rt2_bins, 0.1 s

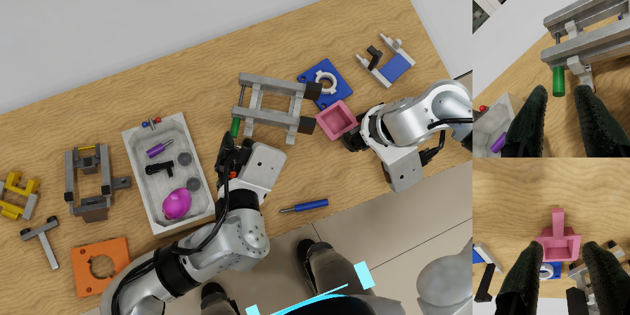R 259 -196 98, 24 6 -97, -15 99 3, 33. L 314 -19 108, 86 -27 -44, -48 -72 -50, 22. Camera 85 78 951, 24 -10 -97, -38 -92 0

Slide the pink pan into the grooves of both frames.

0 127 128 126 128 128 130 140 128 128 128 128 128 128 176
